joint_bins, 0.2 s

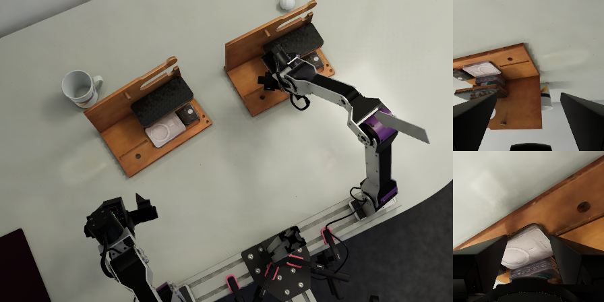R joints 12 114 68 -28 14 43, 403 -248 29, 30 -18 -94, 53 85 1, 60. L joints 8 51 34 -31 13 14, 266 289 171, 69 -13 -71, 18 98 0, 76. Camera -22 148 1407, 23 -11 -97, -44 -90 0

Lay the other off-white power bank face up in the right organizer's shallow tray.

133 120 123 124 130 133 171 128 128 128 128 128 128 216
